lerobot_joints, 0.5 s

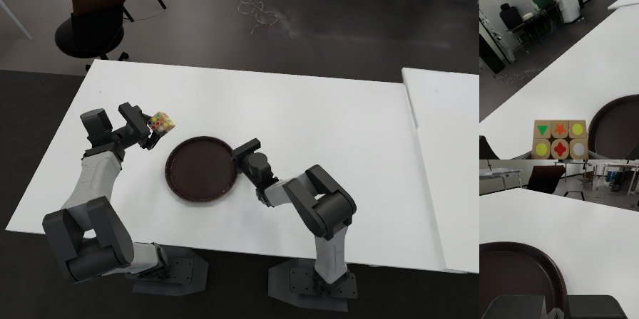R joints 37 120 48 57 -1 1, 403 60 25, 76 60 -26, 61 -79 -2, 0. L joints 25 87 56 -2 56 51, 409 307 173, 77 -55 -31, -63 -68 -37, 52. Camera -22 20 820, 46 2 -89, 8 -100 2
{"right_j1.pos": 37.2, "right_j2.pos": 119.5, "right_j3.pos": 47.7, "right_j4.pos": 57.3, "right_j5.pos": -1.3, "right_j6.pos": 1.0, "right_grip.pos": 0, "left_j1.pos": 25.3, "left_j2.pos": 86.7, "left_j3.pos": 55.6, "left_j4.pos": -2.5, "left_j5.pos": 56.1, "left_j6.pos": 51.3, "left_grip.pos": 71}

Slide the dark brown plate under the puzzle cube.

{"right_j1.pos": 27.0, "right_j2.pos": 118.7, "right_j3.pos": 44.1, "right_j4.pos": 52.2, "right_j5.pos": 0.7, "right_j6.pos": 0.5, "right_grip.pos": 0, "left_j1.pos": 25.3, "left_j2.pos": 86.8, "left_j3.pos": 55.6, "left_j4.pos": -2.5, "left_j5.pos": 56.1, "left_j6.pos": 51.4, "left_grip.pos": 16}
